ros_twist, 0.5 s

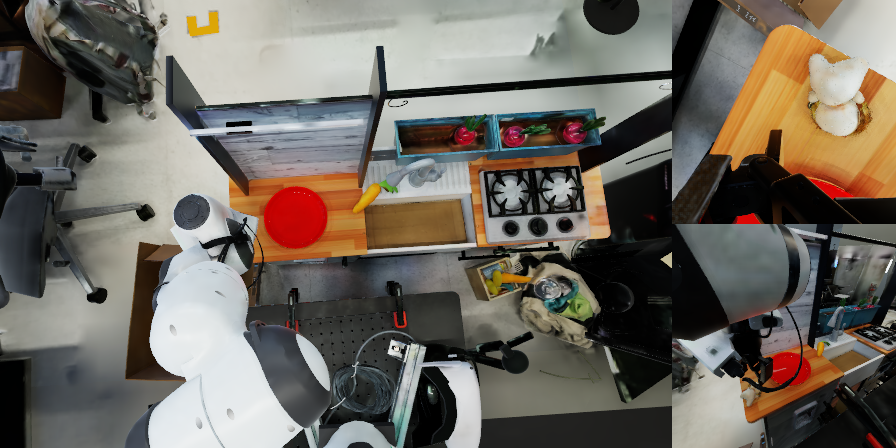R 514 294 87, 0 -1 -100, 84 54 0, 73. Camera 385 40 1118, 14 -1 -99, -4 -100 0

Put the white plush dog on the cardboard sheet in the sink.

twist: {linear: {x: 0.001, y: 0.006, z: -0.096}, angular: {x: 0.00, y: 0.00, z: 0.00}}
gripper: {position: 0.072}
